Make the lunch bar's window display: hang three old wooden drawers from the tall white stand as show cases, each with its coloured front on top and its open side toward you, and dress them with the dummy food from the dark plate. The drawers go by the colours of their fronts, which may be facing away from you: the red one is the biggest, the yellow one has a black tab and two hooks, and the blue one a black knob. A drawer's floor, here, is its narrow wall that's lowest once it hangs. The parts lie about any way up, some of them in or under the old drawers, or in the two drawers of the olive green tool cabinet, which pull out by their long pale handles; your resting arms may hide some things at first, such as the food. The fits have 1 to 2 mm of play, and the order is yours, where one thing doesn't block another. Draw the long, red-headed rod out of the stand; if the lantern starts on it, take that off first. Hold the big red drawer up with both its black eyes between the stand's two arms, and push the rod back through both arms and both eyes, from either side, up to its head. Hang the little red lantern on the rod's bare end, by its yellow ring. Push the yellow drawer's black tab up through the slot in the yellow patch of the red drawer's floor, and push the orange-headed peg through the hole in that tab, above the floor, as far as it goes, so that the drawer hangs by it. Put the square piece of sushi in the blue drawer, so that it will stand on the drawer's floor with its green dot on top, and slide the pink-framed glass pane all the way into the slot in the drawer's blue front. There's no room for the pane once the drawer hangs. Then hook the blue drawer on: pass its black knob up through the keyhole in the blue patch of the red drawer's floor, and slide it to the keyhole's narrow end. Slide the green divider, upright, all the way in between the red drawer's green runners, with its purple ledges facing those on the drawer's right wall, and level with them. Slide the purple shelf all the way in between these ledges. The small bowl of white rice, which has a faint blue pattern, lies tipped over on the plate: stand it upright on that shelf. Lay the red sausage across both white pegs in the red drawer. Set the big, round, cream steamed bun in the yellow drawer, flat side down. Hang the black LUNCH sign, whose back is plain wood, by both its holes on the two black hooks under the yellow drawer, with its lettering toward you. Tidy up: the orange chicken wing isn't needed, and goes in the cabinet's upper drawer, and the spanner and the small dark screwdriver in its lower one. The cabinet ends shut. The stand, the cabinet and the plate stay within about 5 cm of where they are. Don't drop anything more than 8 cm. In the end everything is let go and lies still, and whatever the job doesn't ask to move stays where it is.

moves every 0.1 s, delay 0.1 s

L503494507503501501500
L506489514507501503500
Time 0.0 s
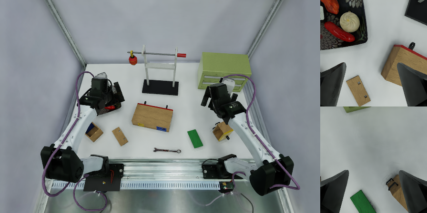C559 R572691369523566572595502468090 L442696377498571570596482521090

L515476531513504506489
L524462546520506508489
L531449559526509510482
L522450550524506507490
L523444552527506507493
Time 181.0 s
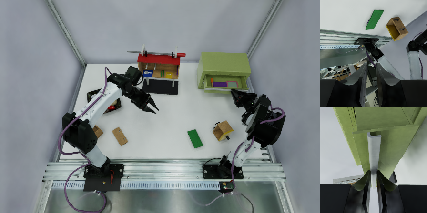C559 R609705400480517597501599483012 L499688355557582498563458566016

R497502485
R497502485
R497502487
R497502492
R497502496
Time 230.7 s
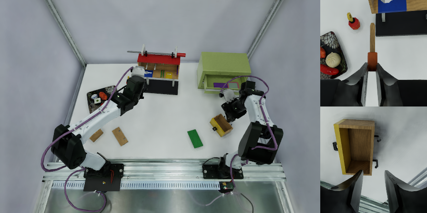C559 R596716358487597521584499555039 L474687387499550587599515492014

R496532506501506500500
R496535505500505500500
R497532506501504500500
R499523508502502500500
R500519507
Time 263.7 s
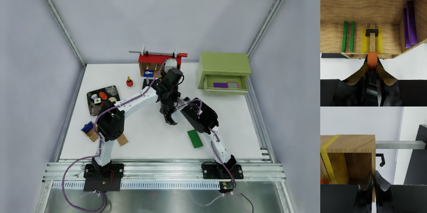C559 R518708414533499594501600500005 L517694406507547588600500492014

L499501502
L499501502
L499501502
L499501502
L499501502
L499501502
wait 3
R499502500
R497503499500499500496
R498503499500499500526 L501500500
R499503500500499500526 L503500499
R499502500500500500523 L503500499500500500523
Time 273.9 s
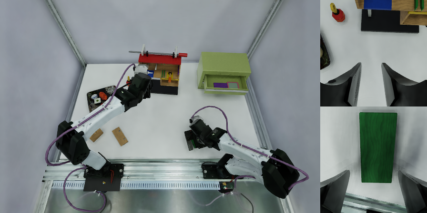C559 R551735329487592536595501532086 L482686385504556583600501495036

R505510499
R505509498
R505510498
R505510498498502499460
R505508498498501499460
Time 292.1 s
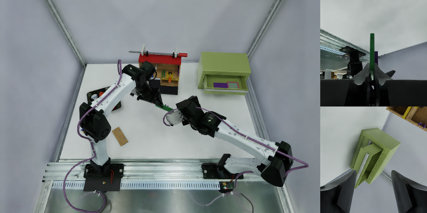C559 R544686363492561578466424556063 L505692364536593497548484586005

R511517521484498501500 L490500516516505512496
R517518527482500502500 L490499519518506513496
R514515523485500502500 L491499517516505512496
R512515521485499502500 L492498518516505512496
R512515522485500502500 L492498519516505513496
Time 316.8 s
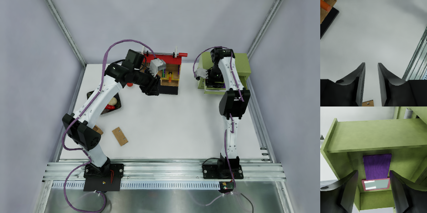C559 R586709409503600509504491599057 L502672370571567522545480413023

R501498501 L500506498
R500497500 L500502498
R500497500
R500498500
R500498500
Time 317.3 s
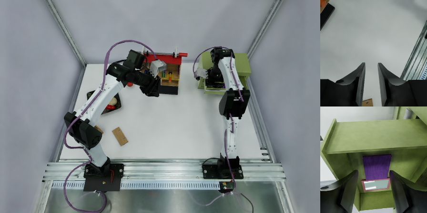C559 R586710409503600509504491599057 L502674369571568519544478413023

R500498500
R500498500
hold
R500499500500500501500
R500501501
R500503502499500501500
R499505503
R499508504497500501500
R499513503496500501500
R499515502495500501500
R499514499495500501500
R499509500497500501500
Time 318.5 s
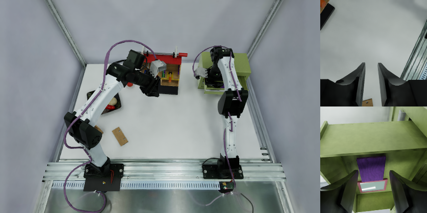C559 R586711411503600509504491599057 L502674369571568519544478413023

R499507500
R499506499
R499506499
R499506499
R499506499
R499506499
R499506499
R499505499
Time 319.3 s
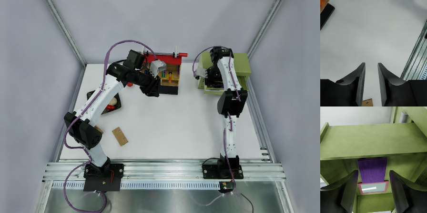C559 R585711411503600508504492600057 L502674369571568519544478413023

R500504499
R500503500
hold
hold
hold
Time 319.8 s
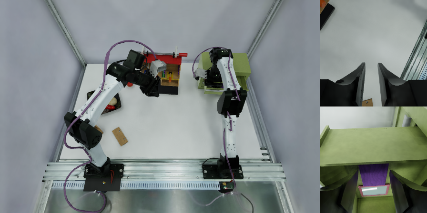C559 R585713411502600506504494600057 L502674369571568519544478413023

R500497501
R500496501
R500496501
R501497501
R500497501
R500497501
R500497501
R500498501
R500499501
R500501501500500500500
R500502501
R500504501
R500505502
R500507502499500500500
R500507501
R500507502
R500507502
R500507502
R500507502
R500507501
R500507501499500500460
R500507502499500500460
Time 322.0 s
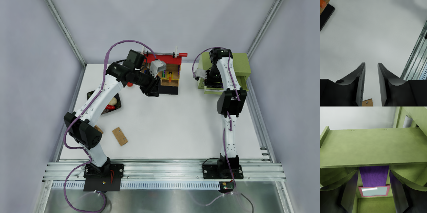C559 R585714411502600505504495600051 L502673369571568519544478413023

R500506501499500500460
R500505501499499500481
R500505500499499500487
R500505500
R500505500
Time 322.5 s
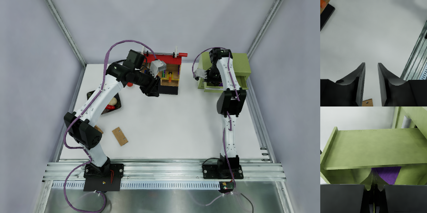C559 R585714411502600506504494600000 L502673369571568519544478413023

R500505500
R500505500
R500505499
R500504499
R500504498
R500504497
R500504496
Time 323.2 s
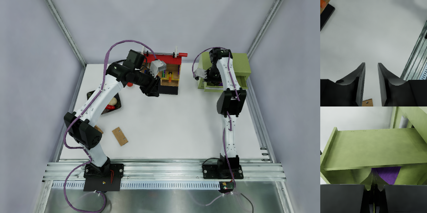C559 R585714412503600507504493600000 L502673369571568519544478413023

R500504496
R500504496
R500504496
R500504496
R500504496
R500504496
R500504496
R499503497498500500500
R499501498499500500500
R499497499501500500500
R499493500503500500500
R498490496504500500500
R498486492504500500500
R498484486503500500500
R497482482
R497481478
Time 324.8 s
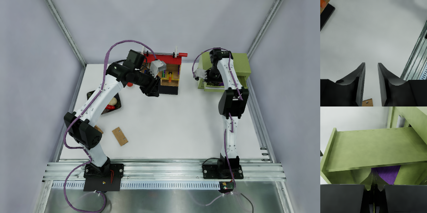C559 R585714412503599512504488599000 L502673369571568519544478413023

R497481476
R497481476
R497481477
R497481477
R497481477
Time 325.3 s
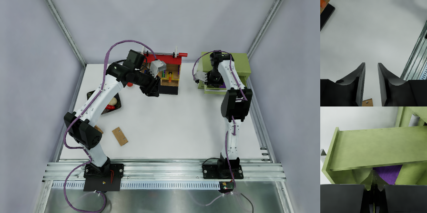C559 R585714407503599512504488599000 L502673369571568519544478413023

R497481477
R497481477
R496479481
R496476485
R496476488
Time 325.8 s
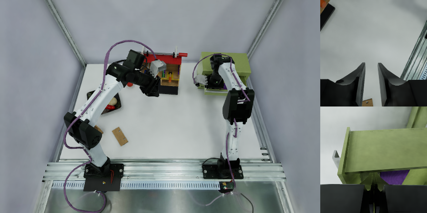C559 R585715402503600509504491599000 L502673369571568519544478413023

R496476489
R496476488
R496476488
R497474490
R499477493
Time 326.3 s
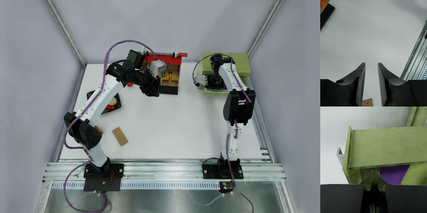C559 R585713401503599511504489599000 L502673369571568519544478413023

R501477500502501500500
R502476507503501500500
R502467511507500499500
R502464513509500499500
R503471511508500499500
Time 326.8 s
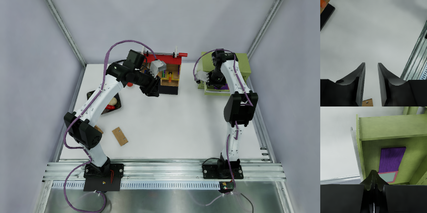C559 R584703400502599514504486599000 L502673369571568519544478413023

R503475510507500499500
R503483509506500499500
R503488508505500499500
R503491508504500499500
R503491508504500499500
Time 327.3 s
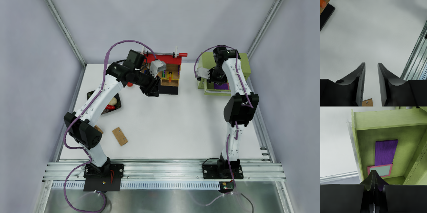C559 R584699401502598517504483598000 L502673369571568519544478413023

R503491508505500499500
R503492509505500499500
R503493509504500499500
R503493509504500499500
R503495507503500499500
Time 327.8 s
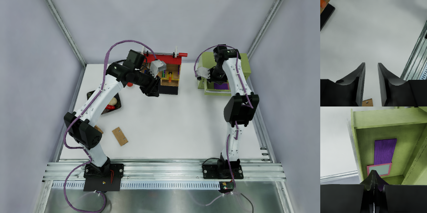C559 R584697402502598519504481598000 L502673369571568519544478413023

R502502503
R502506501
R502506501
R502506501
R501506500
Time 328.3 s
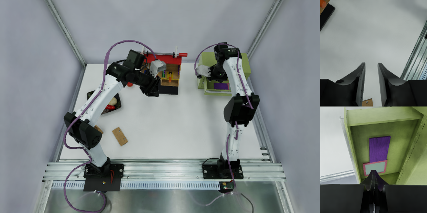C559 R584695403502597522504478597000 L502673369571568519544478413023

R500506500
R500506499
R500506499
R500505499
R500504499
R500503499
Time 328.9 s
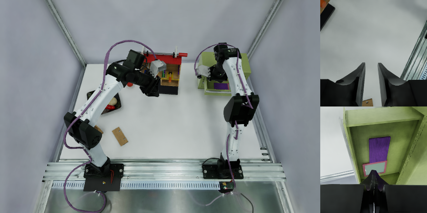C559 R584696403503598522504478598000 L502673369571568519544478413023

R500502499
hold
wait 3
L493505501502502502500
L485510502505505505500
L473517504508508508506
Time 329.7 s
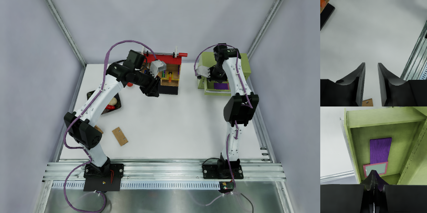C559 R584697403503598521503479598000 L502674369571568519544478413023

L462519507511510511506
L457520507511511512505
L455521507511512513500
L455523505511513514500
L454525504511513515500
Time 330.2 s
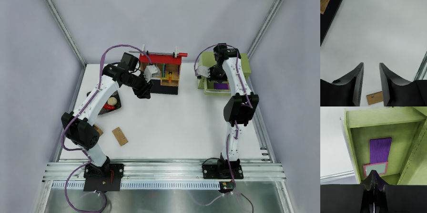C559 R584697403503598521503479598000 L490682372564574519537492407028

L465517502508510512500
L465516502508510511506
L464517504508511511506
L457522504509511513500
L466517503507509511500
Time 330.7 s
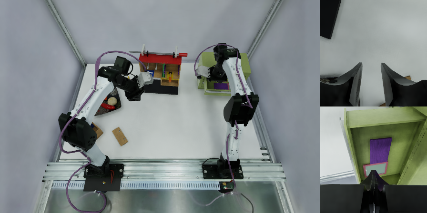C559 R584697403503598521503479598000 L476690374556580520526506404033

L466517503508509511500
L465516505509510511500
L458520506510511513500
L466514507508509510500
L467515508509510511505
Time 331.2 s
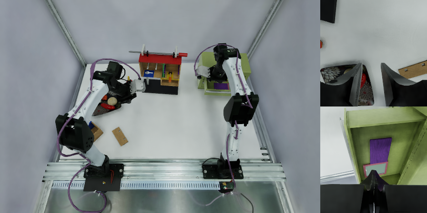C559 R584697403503598521503479598000 L463698375547585522516516403033

L466516509509511511505
L459521509510511513500
L467515508508509511500
L467514509509510511500
L467514510510511511500
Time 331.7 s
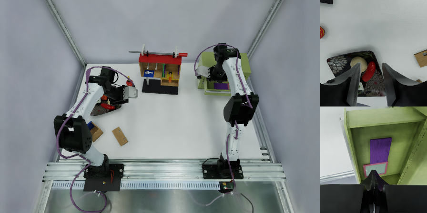C559 R584697403503598521503479598000 L450706377539589525503526403038

L459519509510511513500
L467515507508508511500
L468514509508509511500
L467514510509511512500
L459518510510511513500
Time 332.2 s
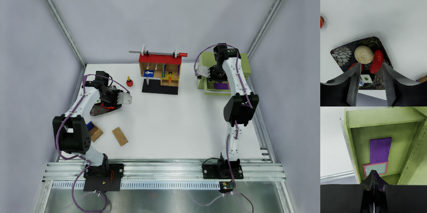C559 R584697403503598521503479598000 L439713380531590530491534406038

L467514507508509511500
L470512507507509510500
L475509507507508509500
L474510506506507509500
L475511503504506508500
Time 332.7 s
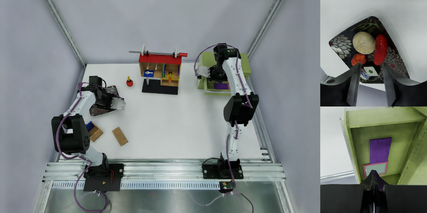C559 R584697403503598521503479598000 L427719382524591535478540411038

L479508503504506507500
L484507503503505505500
L487508500501503504500
L489508498500502503500
L489509497499501503500
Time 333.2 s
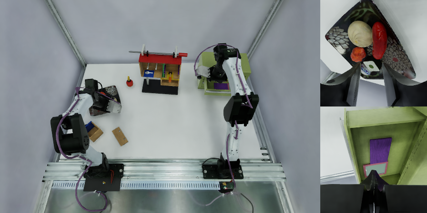C559 R584697403503598521503479598000 L421722383520590539471543414038

L489510495498501502500
L489510495498500502500
L491509495
L494508495497500501500
L495506496
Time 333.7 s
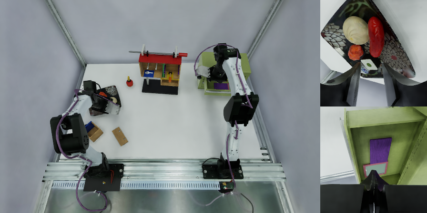C559 R584697403503598521503479598000 L418724382518590539470543415038

L496505496
L496505496
L496505496
L497505496
L498505497
